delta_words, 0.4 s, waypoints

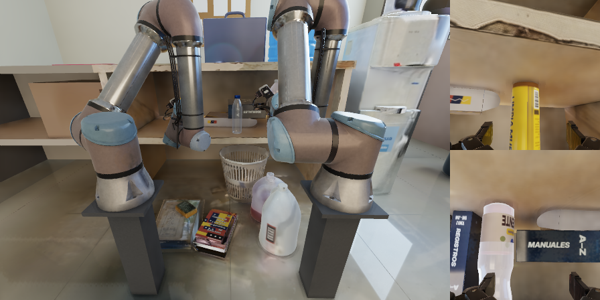R 220 182 1021, 2 23 97, -100 0 2, 88. L -219 246 1040, -17 35 92, -98 1 -19, 87. Camera 333, 0 38 92, 100 1 0

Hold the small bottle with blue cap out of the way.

R left 120 down 33 near 47 tipnear 4 ccw 24 tipright 1 close 1 L right 9 down 62 near 100 tipnear 5 ccw 4 tipright 1 open 1
